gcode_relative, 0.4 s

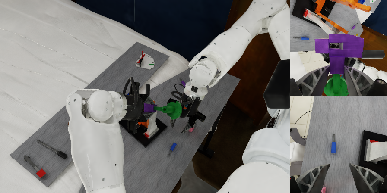R 286 -44 218, 4 40 -92, 99 7 7, 44. L 354 53 399, -25 -73 -64, 42 -67 61, 24. Camera 108 450 1038, 36 -52 -78, -82 -57 0

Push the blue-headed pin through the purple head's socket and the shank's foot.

T1 G91 G1 X-5.6 Y9.4 Z-5.4 A-1.4 B3.1 C-1.5 S45.0
T2 G91 G1 X0.0 Y0.0 Z0.0 A0.0 B0.0 C0.0 S0.0
